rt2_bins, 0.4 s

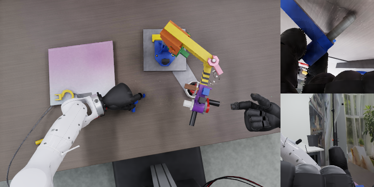R 333 -240 349, 74 50 44, 29 -84 46, 43, tips 1 -114 200, 7 -173 196, -2 -123 118, 10 -123 107, 23 -120 99. L 404 60 40, -46 -61 -65, 77 -64 5, 18, tips -17 127 194, -18 153 192, -27 122 116, -12 121 111, 6 120 104. Camera 347 50 1167, 8 -1 -100, -16 -99 0

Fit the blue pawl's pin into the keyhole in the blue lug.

0 128 128 128 128 128 128 131 128 128 128 128 128 128 128 128 128 128 128 128 128 128 128 128 129 133 127 128 128 255 130 130 127 129 126 127 128 128 128 128 128 128 128 128 128
